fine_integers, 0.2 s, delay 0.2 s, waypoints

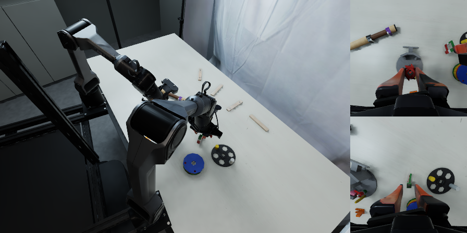R 320 -160 73, 16 6 -99, 39 -92 1, 25. L 239 -4 107, 35 2 -94, 7 -100 0, 24. Camera 14 -423 688, 33 51 -79, 84 -54 1
32023,-16009,7304,-30436,-6117,-2583,2491,23881,-389,10726,-30789,-1009,-5539,2350

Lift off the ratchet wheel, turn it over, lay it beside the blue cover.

31279,-14487,8842,-29685,-4522,-2464,2560,22551,1390,12963,-32598,-3055,-2958,0
